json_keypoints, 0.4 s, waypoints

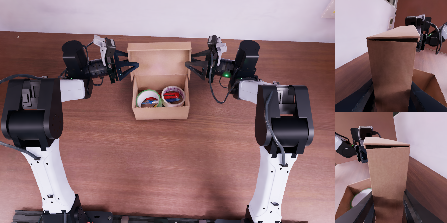R 498 -60 177, 22 98 -4, 96 -22 -18, 36. L 488 123 177, 32 -95 -3, -93 -32 18, 36. Camera -4 -18 802, 45 3 -89, 5 -100 0
{"right": {"points": [471.8, -177.4, 181.5, 471.3, -54.2, 182.1, 524.8, -66.6, 171.9]}, "left": {"points": [449.1, 236.0, 181.4, 462.2, 113.5, 182.4, 513.9, 131.6, 172.2]}}

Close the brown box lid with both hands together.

{"right": {"points": [437.7, -174.3, 175.0, 433.6, -52.0, 164.4, 484.2, -60.6, 175.9]}, "left": {"points": [420.1, 235.9, 165.6, 431.4, 114.1, 154.0, 480.4, 128.8, 166.2]}}
